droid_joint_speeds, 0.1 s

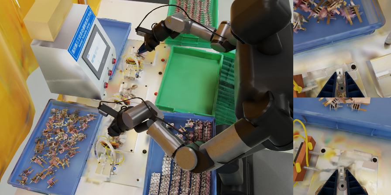R joints -24 -33 -19 -66 131 -56 51, 517 -424 29, 65 14 -75, 21 -98 0, 12. L joints -46 22 -35 -74 -154 -60 -115, 549 86 30, 55 -16 -82, -27 -96 0, 13. Camera 271 727 1192, 11 -58 -80, -98 -18 0

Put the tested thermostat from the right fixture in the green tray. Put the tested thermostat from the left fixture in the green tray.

[-0.01, -0.02, -0.01, 0.00, -0.01, -0.01, 0.00, 1.00, -0.03, 0.00, -0.01, 0.04, -0.03, 0.00, 0.01, 1.00]
